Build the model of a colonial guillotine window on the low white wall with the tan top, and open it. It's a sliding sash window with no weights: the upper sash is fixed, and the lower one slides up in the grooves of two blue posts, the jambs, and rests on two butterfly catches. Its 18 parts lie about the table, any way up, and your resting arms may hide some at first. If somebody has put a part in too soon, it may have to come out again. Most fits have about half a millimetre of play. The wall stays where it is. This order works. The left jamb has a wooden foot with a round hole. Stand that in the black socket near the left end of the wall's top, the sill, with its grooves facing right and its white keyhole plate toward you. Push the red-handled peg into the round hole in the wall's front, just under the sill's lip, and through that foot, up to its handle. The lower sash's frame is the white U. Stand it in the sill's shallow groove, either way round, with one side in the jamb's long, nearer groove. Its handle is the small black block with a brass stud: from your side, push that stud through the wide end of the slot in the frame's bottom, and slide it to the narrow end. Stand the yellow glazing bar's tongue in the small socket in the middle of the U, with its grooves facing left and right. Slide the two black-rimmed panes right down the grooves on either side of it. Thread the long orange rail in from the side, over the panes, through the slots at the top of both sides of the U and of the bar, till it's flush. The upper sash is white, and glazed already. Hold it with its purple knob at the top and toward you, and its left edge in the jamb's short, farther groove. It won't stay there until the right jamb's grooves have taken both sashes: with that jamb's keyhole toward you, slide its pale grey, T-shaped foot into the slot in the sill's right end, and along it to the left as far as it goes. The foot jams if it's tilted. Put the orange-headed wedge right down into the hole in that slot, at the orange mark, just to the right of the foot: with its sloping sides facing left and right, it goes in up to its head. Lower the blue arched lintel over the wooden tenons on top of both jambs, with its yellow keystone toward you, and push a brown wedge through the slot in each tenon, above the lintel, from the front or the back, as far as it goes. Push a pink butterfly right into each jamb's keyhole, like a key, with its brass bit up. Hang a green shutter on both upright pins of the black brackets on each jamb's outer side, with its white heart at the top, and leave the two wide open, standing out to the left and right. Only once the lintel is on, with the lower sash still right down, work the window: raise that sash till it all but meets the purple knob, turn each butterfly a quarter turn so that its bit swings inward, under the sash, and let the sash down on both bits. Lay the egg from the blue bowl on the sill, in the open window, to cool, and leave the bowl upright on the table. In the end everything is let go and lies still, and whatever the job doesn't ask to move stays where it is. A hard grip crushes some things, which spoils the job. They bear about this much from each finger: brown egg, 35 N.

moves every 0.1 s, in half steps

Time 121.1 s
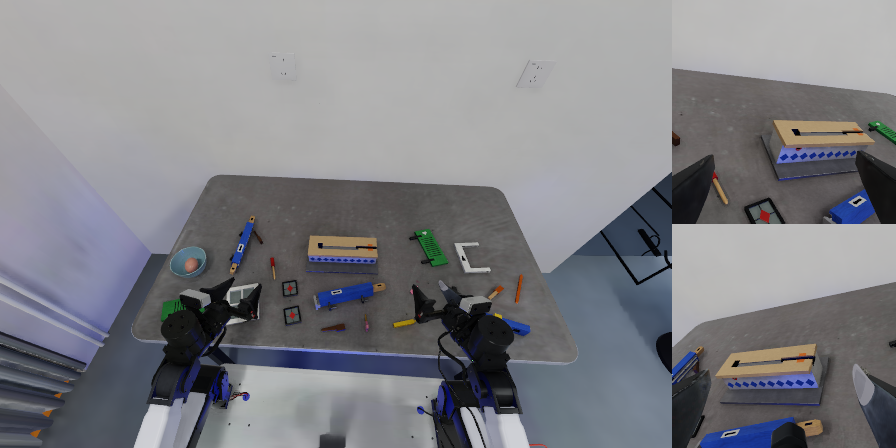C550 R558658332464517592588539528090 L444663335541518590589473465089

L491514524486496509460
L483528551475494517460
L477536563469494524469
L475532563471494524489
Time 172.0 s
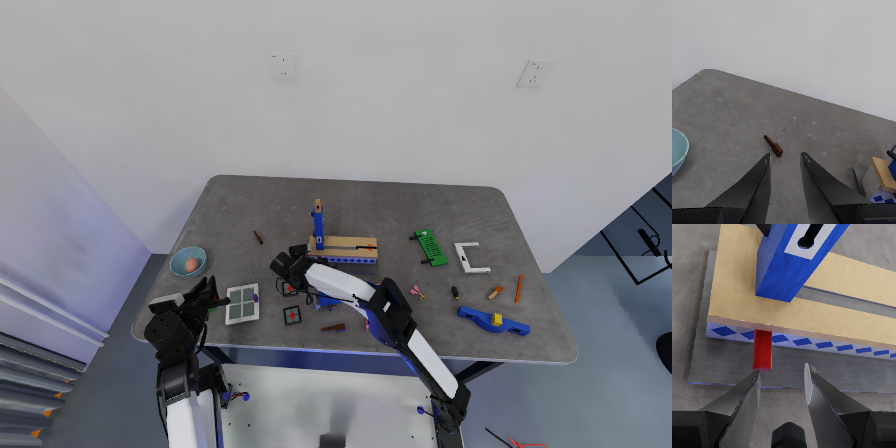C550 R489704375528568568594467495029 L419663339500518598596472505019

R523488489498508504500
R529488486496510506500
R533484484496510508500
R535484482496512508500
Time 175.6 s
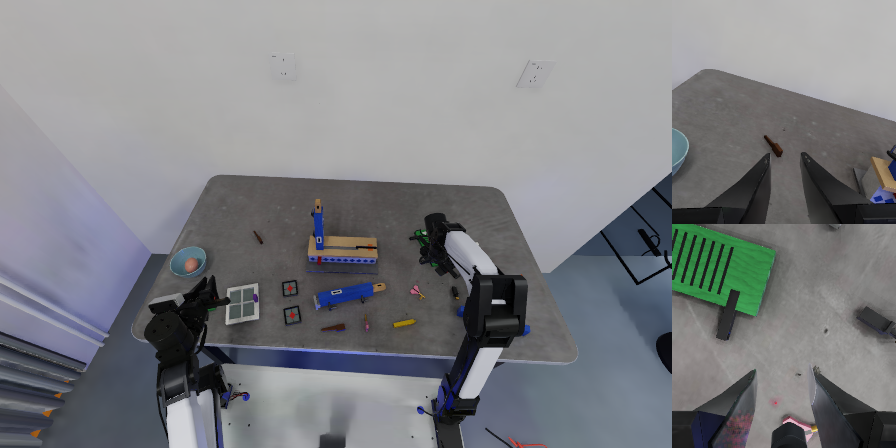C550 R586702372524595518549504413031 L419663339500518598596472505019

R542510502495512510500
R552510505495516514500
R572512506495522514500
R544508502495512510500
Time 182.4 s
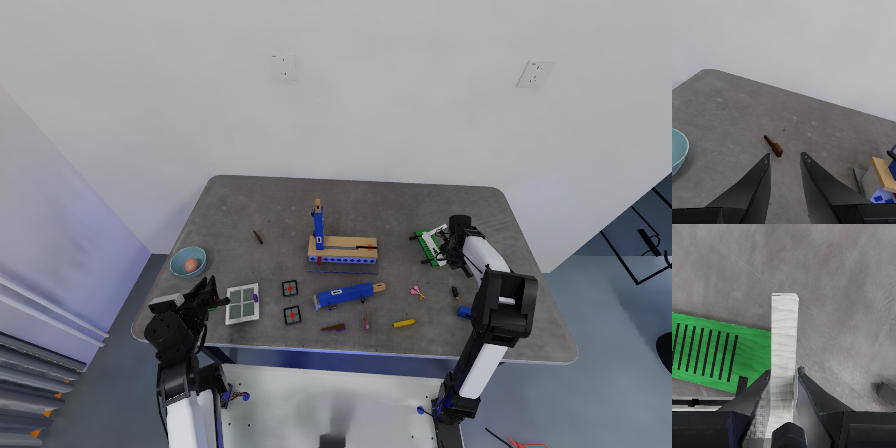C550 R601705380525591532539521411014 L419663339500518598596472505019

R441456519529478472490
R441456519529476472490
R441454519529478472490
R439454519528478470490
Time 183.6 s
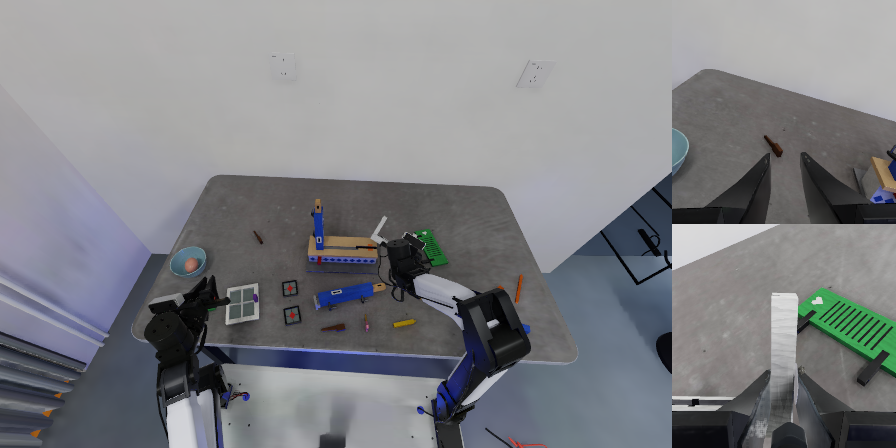C550 R560693386531547583587522455014 L419663339500518598596472505019

R433474514529478474490
R433472514531478474490
R431472512531478474490
R431472512529478474490
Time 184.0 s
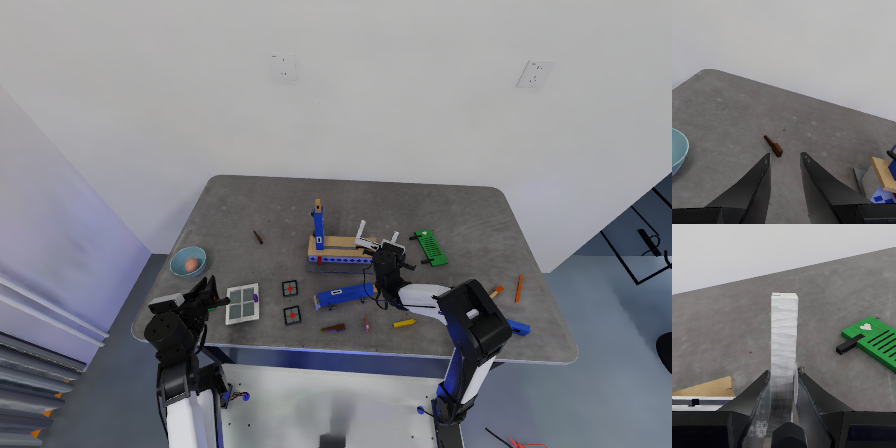C550 R547692387523529593595512472014 L419663339500518598596472505019

R428470510529478476490
R430472508529478476490
R456476506521486485490
R462478506519488487490
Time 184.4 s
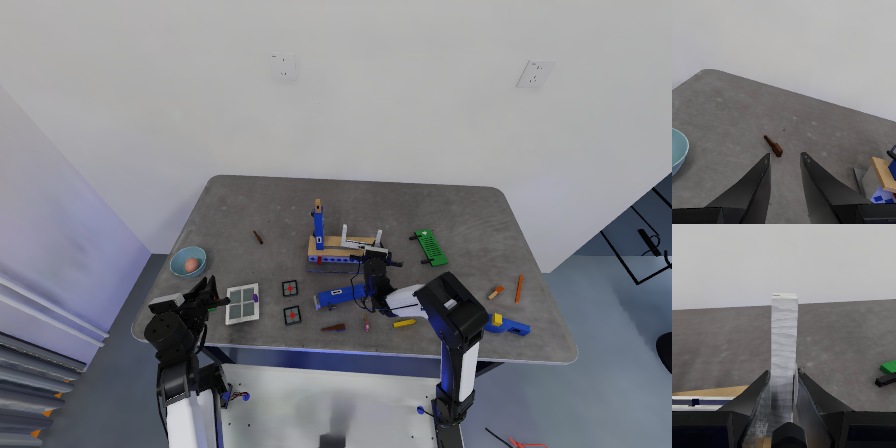C550 R536690389514514598599502485014 L419663339500518598596472505019

R458482506519486487490
R452484505517484485490
R466480504514488491490
R474486503512492495490
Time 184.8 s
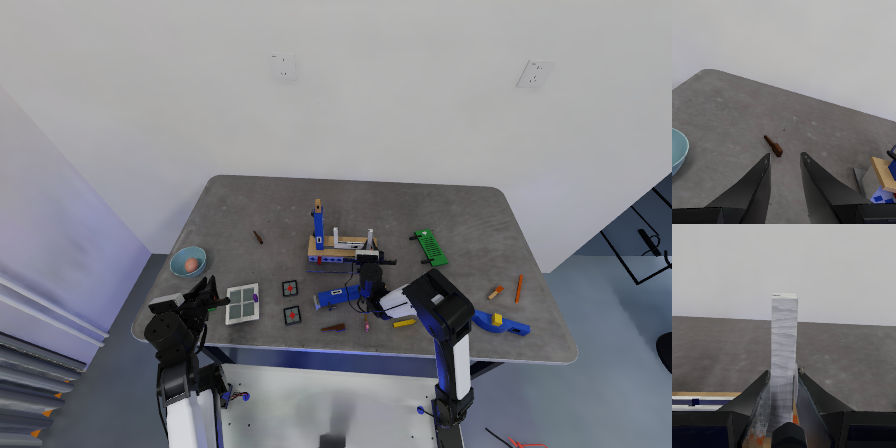C550 R530689389508506600600496493014 L419663339500518598596472505019

R476494505510494495490
R476498503508494496490
R480496503508496498490
R482496503506496500490
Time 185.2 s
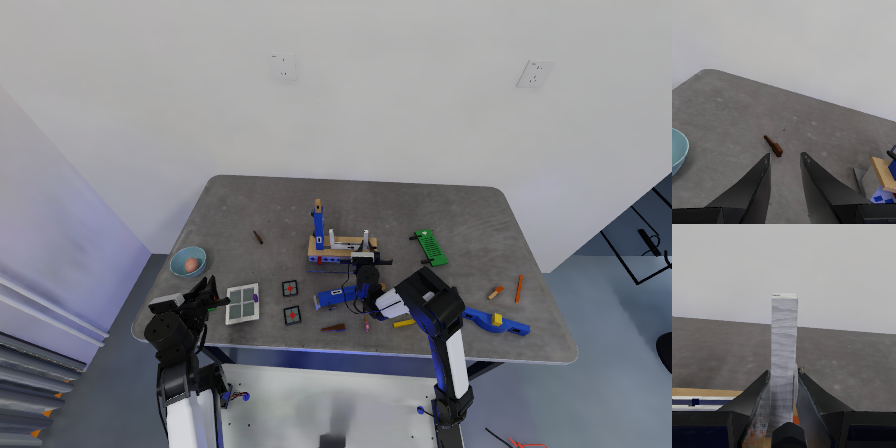C550 R526691390506503600600493494014 L419663339500518598596472505019

R482496505506496500490
R482496505506494498490
R486496503506496498490
R488494501504496500490
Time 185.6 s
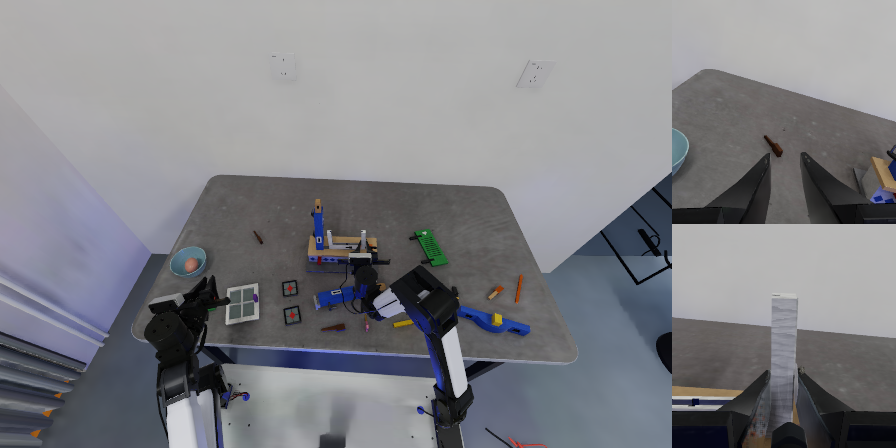C550 R525692391505501600600492495014 L419663339500518598596472505019

R490492499
R492492498
R492492498
R492492500
R492494500
R494494498
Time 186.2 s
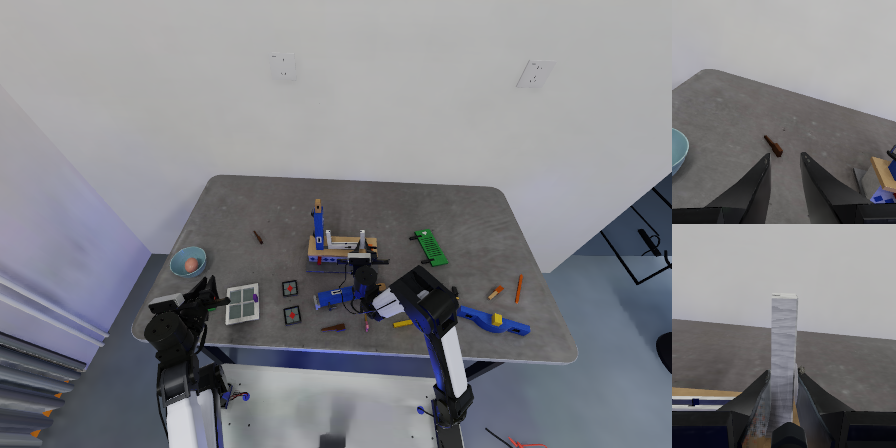C550 R524691391504501600600492496014 L419663339500518598596472505019

R498496500
hold
hold
R504498500
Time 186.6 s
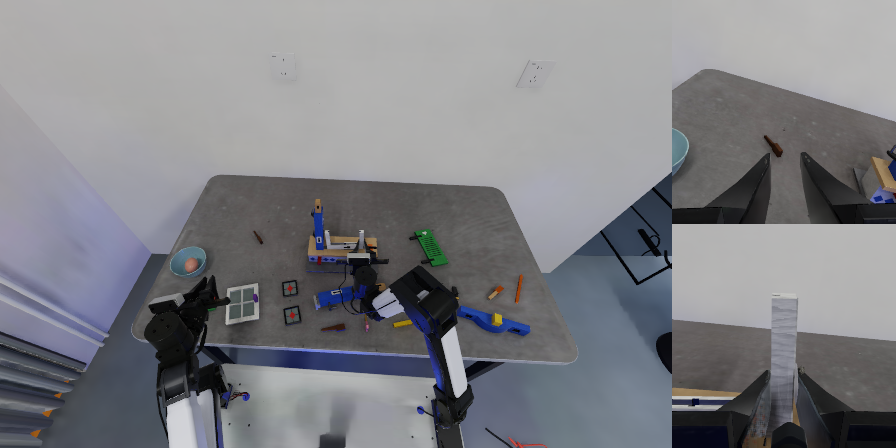C550 R523691391503500600600492497014 L419663339500518598596472505019

R504500500
R502496502
R502494504
R500496504
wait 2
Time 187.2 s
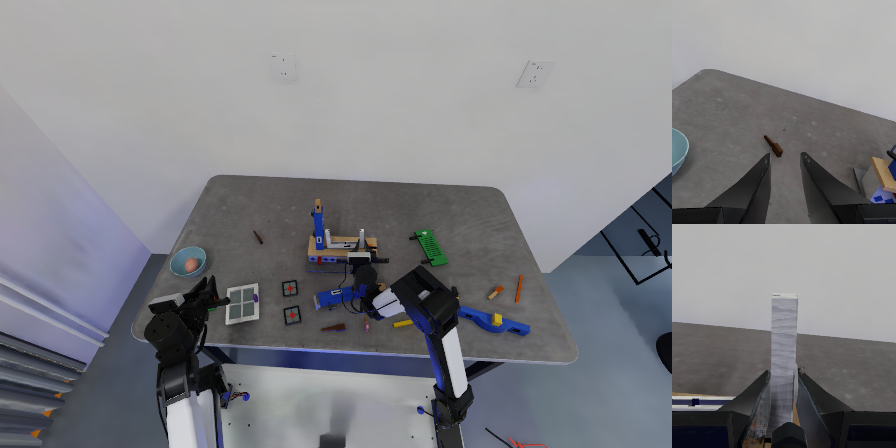C550 R523690391503500600600492497014 L419663339500518598596472505019

hold
R500500502
R502502502
hold
hold
